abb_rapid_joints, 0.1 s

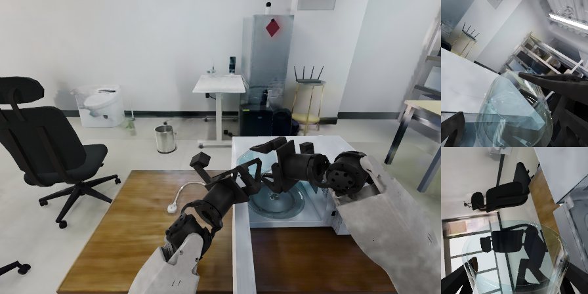R joints -31 -28 21 119 -139 -2 -60, 615 -38 352, 68 66 -32, -23 -22 -95, 74. L joints 14 15 -22 -123 69 21 -17, 588 -3 352, 80 -57 19, -54 -54 64, 89. Torso joints -412. Base. Camera 148 60 653, 88 -1 -48, -1 -100 0
T_ROB_R: MoveAbsJ [-30.8,-27.6,21.3,118.8,-139.4,-1.8,-59.5], vmax, fine, tool0;
T_ROB_R: g_MoveTo 73.6;
T_ROB_L: MoveAbsJ [13.6,15.2,-22.0,-122.7,68.6,20.8,-17.1], vmax, fine, tool0;
T_ROB_L: g_MoveTo 89.4;
Set_torso [-411.9];
Set_base [0.0,0.0,0.0];

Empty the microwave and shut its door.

T_ROB_R: g_MoveTo 58.0;
T_ROB_L: MoveAbsJ [14.2,14.9,-22.4,-121.9,68.3,20.8,-17.1], vmax, fine, tool0;
T_ROB_L: g_MoveTo 89.2;
